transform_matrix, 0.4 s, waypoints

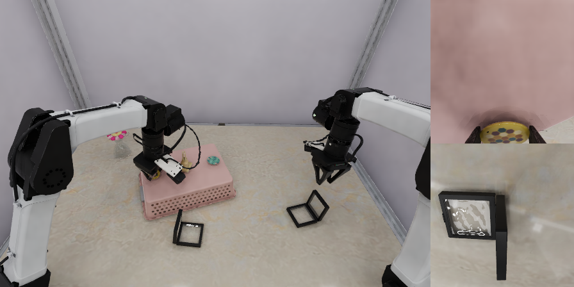R 296 -316 135, -15 5 -99, 27 -96 -9, 34. L 349 196 97, 9 15 -98, -87 50 -1, 42. Camera -170 11 650, 77 -1 -64, 0 -100 2
right matrix: 0.951 0.269 -0.152 0.296 0.278 -0.959 0.047 -0.316 -0.134 -0.087 -0.987 0.135; gripper: 0.034
left matrix: -0.487 -0.868 0.093 0.349 -0.856 0.496 0.147 0.196 -0.173 -0.008 -0.985 0.097; gripper: 0.042

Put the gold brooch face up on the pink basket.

right matrix: 0.951 0.269 -0.153 0.296 0.278 -0.959 0.047 -0.316 -0.134 -0.087 -0.987 0.135
left matrix: -0.487 -0.869 0.091 0.349 -0.856 0.495 0.148 0.196 -0.173 -0.006 -0.985 0.097; gripper: 0.058
